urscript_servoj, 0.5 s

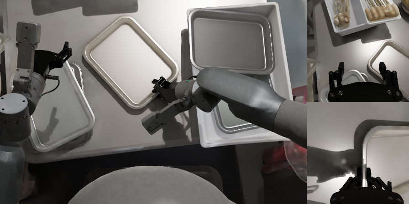R joints 52 33 -95 -85 -16 6 32, 391 -21 18, 20 48 -86, 67 58 47, 10. L joints 8 22 2 -125 -30 61 11, 460 238 225, 79 -10 -60, -14 -99 -2, 69. Camera 118 -2 1200, 20 0 -98, -2 -100 0
servoj([0.9011, 0.5791, -1.6664, -1.4765, -0.2798, 0.1038, 0.5544]) # right
rq_move(218) # right
servoj([0.1368, 0.3909, 0.0378, -2.1784, -0.5175, 1.0707, 0.1928]) # left
rq_move(0) # left

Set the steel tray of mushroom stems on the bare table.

servoj([0.8484, 0.5243, -1.6234, -1.5266, -0.2370, 0.3734, 0.5360]) # right
rq_move(255) # right
